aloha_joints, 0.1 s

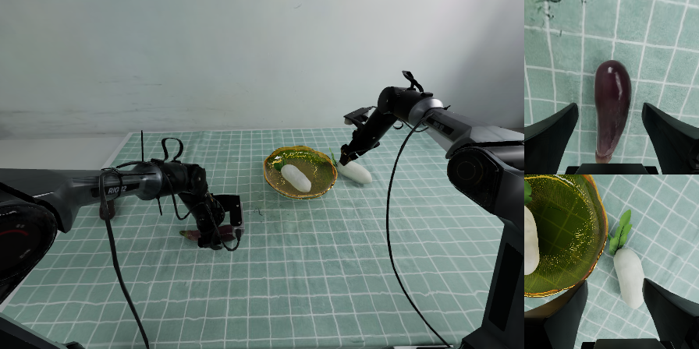R joints 2 126 -110 6 63 -32, 505 -257 107, 25 11 -96, 53 -85 4, 70. L joints -21 102 -57 -10 45 68, 285 158 35, 1 -9 -100, -99 -13 0, 81. Camera 6 28 539, 70 1 -71, -1 -100 -2
[-0.365, 1.774, -0.990, -0.173, 0.790, 1.182, 0.78, 0.037, 2.199, -1.928, 0.109, 1.108, -0.561, 0.67]

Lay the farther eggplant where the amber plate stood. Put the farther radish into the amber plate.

[-0.365, 1.795, -0.987, -0.174, 0.783, 1.191, 0.78, -0.014, 2.224, -1.947, 0.138, 1.107, -0.625, 0.68]
